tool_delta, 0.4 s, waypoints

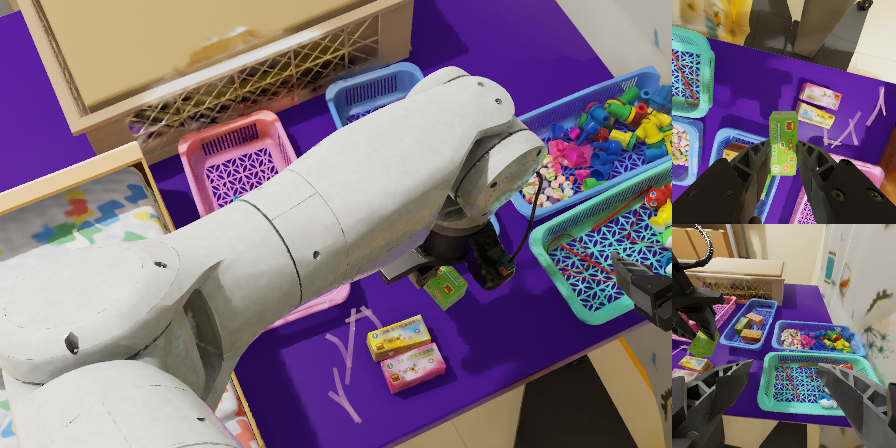R 308 696 316, -38 58 72, 88 -1 47, 79. L 99 766 323, 0 100 -1, -80 0 -60, 22. Camera 869, -1 90 44, 100 1 0

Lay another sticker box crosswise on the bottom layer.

L539545528499500534495
